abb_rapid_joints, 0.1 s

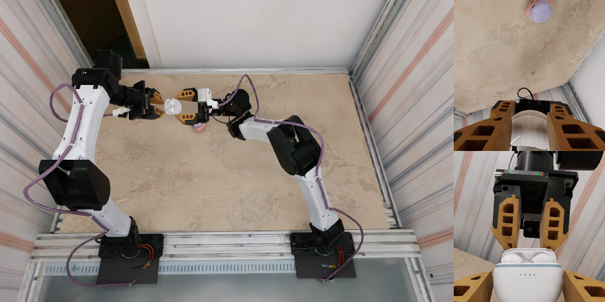R joints 36 133 89 70 -59 -1, 364 146 255, -14 97 22, 93 5 38, 49. L joints -1 95 98 -72 37 -96, 358 200 260, 27 -60 -75, 95 6 30, 22. Camera -174 0 939, 49 0 -87, -1 -100 0
T_ROB_R: MoveAbsJ [36.5,132.9,88.6,69.8,-59.5,-0.6], vmax, fine, tool0;
T_ROB_R: g_MoveTo 49.1;
T_ROB_L: MoveAbsJ [-0.7,95.2,97.8,-72.2,37.0,-96.0], vmax, fine, tool0;
T_ROB_L: g_MoveTo 22.4;

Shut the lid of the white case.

T_ROB_R: MoveAbsJ [36.1,133.5,88.6,68.8,-57.1,-0.5], vmax, fine, tool0;
T_ROB_R: g_MoveTo 7.8;
T_ROB_L: MoveAbsJ [0.1,97.1,98.5,-69.9,35.1,-95.4], vmax, fine, tool0;
T_ROB_L: g_MoveTo 21.4;
